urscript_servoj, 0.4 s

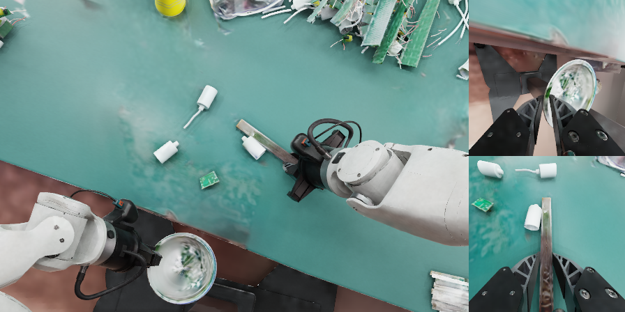R joints -162 56 117 -109 87 5 -3, 369 -76 15, 20 46 -87, 93 -38 2, 20. L joints 130 -24 -77 -133 -104 41 34, 121 139 -15, -2 -47 -88, -3 -88 47, 9. Camera 155 -13 866, 22 6 -97, 25 -97 0
servoj([-2.8326, 0.9831, 2.0435, -1.9062, 1.5202, 0.0893, -0.0505]) # right
rq_move(191) # right
servoj([2.2715, -0.4267, -1.3459, -2.3145, -1.8166, 0.7129, 0.5897]) # left
rq_move(226) # left

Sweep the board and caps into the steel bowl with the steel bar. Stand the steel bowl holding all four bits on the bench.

servoj([-2.8430, 1.1252, 2.0084, -1.6083, 1.2451, -0.1085, 0.4183]) # right
rq_move(255) # right
servoj([2.0550, -0.6520, -1.0834, -2.3445, -1.8257, 0.7208, 0.8606]) # left
rq_move(255) # left
